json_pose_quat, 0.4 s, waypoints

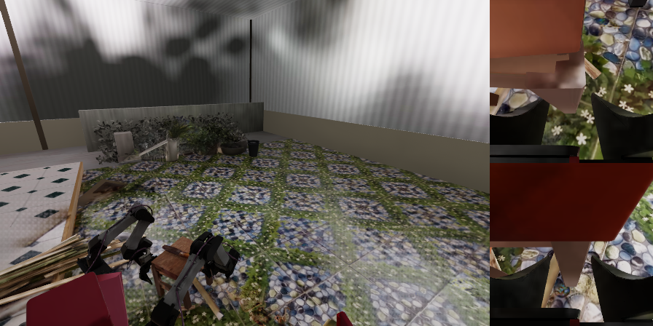R 429 -79 158, -5 97 -22, 100 7 7, 62. L 212 114 127, 7 -95 -31, -100 -6 -7, 62. Camera -270 -903 1171, 75 58 -33, 61 -79 0
{"right": {"position": [0.429, -0.079, 0.158], "rotation": [0.438, -0.518, -0.586, -0.444], "gripper": 0.062}, "left": {"position": [0.212, 0.114, 0.127], "rotation": [0.384, 0.575, -0.570, 0.445], "gripper": 0.062}}

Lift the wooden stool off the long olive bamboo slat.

{"right": {"position": [0.429, -0.081, 0.154], "rotation": [0.432, -0.530, -0.587, -0.433]}, "left": {"position": [0.218, 0.115, 0.124], "rotation": [0.373, 0.585, -0.567, 0.444]}}
